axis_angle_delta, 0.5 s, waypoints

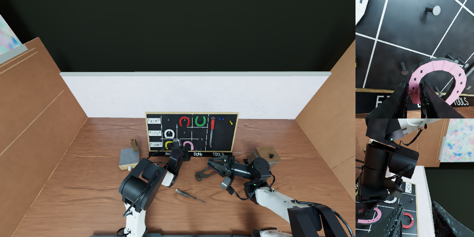R 265 -64 250, 25 97 3, -3 -3 100, 33. L 437 48 102, 89 -31 -32, -13 -87 48, 11. Camera -44 65 849, 69 3 -72, 2 -100 -2

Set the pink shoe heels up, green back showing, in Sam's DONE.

right position: -0.6 2.3 -0.7; rotation: -0.25 -0.69 0.68 4.1; gripper: 3.3
left position: -6.1 -3.8 5.2; rotation: -0.81 0.29 -0.51 44.3; gripper: 0.0
